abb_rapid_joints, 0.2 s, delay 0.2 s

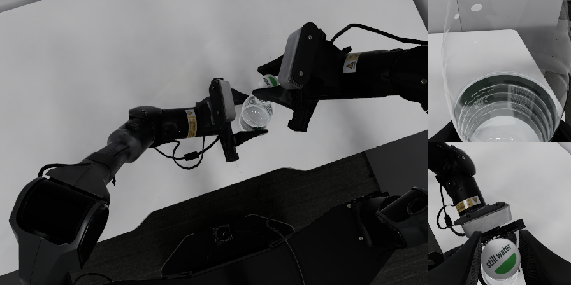R joints 16 69 -59 39 54 -58, 266 -120 311, 37 65 -67, 86 -52 -2, 30. L joints -41 124 -68 77 -54 -38, 260 -125 121, -12 -93 -34, -99 12 2, 59. Camera 106 11 864, 17 -5 -98, -30 -95 0
T_ROB_R: MoveAbsJ [16.2,69.4,-58.9,39.0,53.5,-58.4], vmax, fine, tool0;
T_ROB_R: g_MoveTo 29.6;
T_ROB_L: MoveAbsJ [-40.7,124.0,-67.5,77.0,-54.3,-37.9], vmax, fine, tool0;
T_ROB_L: g_MoveTo 58.9;

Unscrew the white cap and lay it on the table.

T_ROB_R: MoveAbsJ [17.5,68.3,-60.8,36.3,53.3,-52.9], vmax, fine, tool0;
T_ROB_R: g_MoveTo 0.0;
T_ROB_L: g_MoveTo 18.3;
